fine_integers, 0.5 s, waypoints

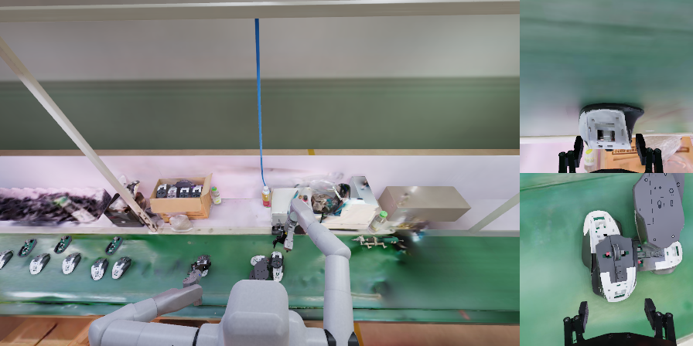R 466 -105 98, -34 26 -90, 21 96 20, 70. L 396 350 38, 70 9 -71, -13 99 0, 67. Camera -73 -7 1254, 70 2 -71, 1 -100 -2
46568,-10541,9833,-2427,-27371,-3317,7000,39640,34971,3810,-1480,23571,634,6698

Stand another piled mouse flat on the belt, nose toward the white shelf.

45338,-9818,9623,-2335,-27455,-2644,7000,38472,35010,5105,-1485,23551,658,6997
